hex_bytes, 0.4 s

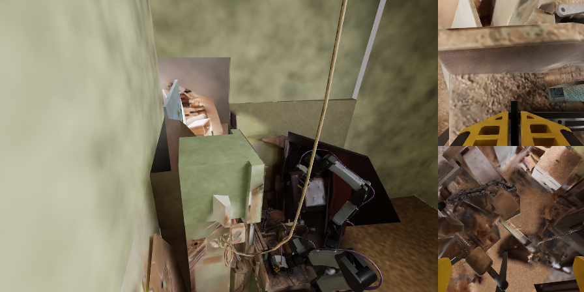R 558 819 1114, -41 86 29, 56 -1 83, 93. L 317 1110 705, -66 74 16, -9 -29 95, 5. Camera 1201, 0 44 90, 100 0 0

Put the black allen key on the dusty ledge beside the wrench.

800800800800800800000B829396C0450A26A88FFF
